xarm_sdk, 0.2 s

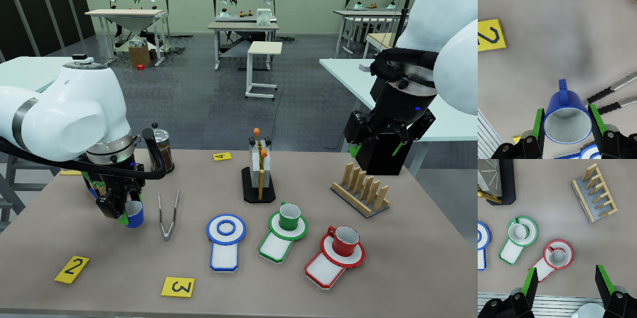R 373 -266 266, 29 0 -96, 6 -100 1, 76. L 364 260 95, 1 1 -100, 97 -23 1, 56. Camera -94 1 563, 83 1 -57, 1 -100 1
right.set_servo_cartesian([373.1, -266.2, 266.3, 179.1, -16.7, 4.0])
right.set_gripper_position(721)
left.set_servo_cartesian([364.0, 259.9, 95.0, 179.7, -0.4, 76.6])
left.set_gripper_position(537)

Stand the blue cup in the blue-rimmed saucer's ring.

right.set_servo_cartesian([368.3, -290.9, 295.9, 179.7, -11.4, 12.6])
right.set_gripper_position(720)
left.set_servo_cartesian([374.7, 195.6, 92.9, 179.7, -0.4, 76.2])
left.set_gripper_position(163)
